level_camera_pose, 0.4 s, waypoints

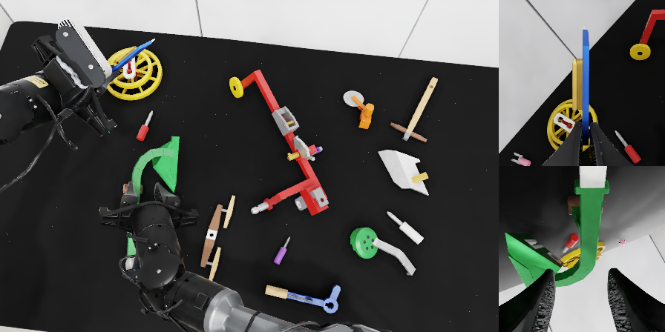R -172 716 233, -33 57 76, -91 -40 -9, 37. L -203 576 367, 37 64 67, 58 41 -71, 4. Camera 800, 0 93 36, 100 0 0
R457679308467557576409460491037 L449644342537564567558541429004

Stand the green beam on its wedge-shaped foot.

R455679308469554578408462491037 L449644342537563568558541430000
